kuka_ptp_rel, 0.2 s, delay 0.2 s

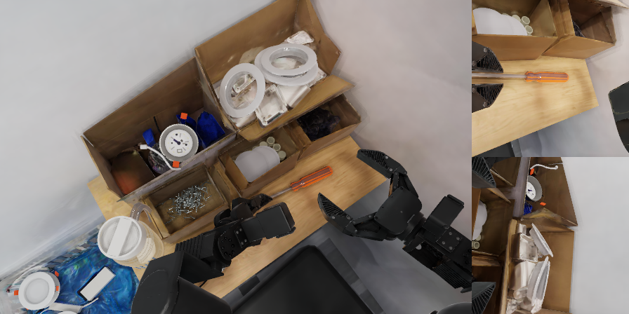R joints 73 -9 -5 -149 -6 -6 3, 270 -227 210, 96 14 -24, 15 -99 2, 108. L joints -36 32 -72 -128 -4 53 -42, 294 -108 87, 5 -66 -75, -95 20 -24, 16. Camera 236 30 816, 24 -20 -95, -60 -80 1

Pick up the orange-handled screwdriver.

R: GRIP(107.4)
L: PTP_REL {A1 0.25, A2 -2.86, A3 -1.32, A4 4.87, A5 -0.64, A6 -2.15, A7 1.20}
L: GRIP(16.2)
